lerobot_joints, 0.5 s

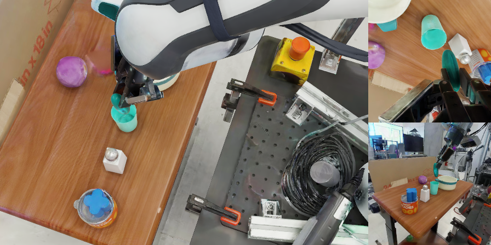R joints 0 -1 2 -143 45 149 -83, 513 61 161, 23 37 -90, -75 66 8, 21. Camera 304 309 870, 13 -32 -94, -93 -37 0
{"j1.pos": 0.1, "j2.pos": -1.4, "j3.pos": 1.7, "j4.pos": -142.9, "j5.pos": 45.0, "j6.pos": 149.0, "j7.pos": -83.3, "grip.pos": 23}

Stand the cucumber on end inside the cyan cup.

{"j1.pos": 0.1, "j2.pos": 1.4, "j3.pos": 1.5, "j4.pos": -143.0, "j5.pos": 53.7, "j6.pos": 152.5, "j7.pos": -92.7, "grip.pos": 0}
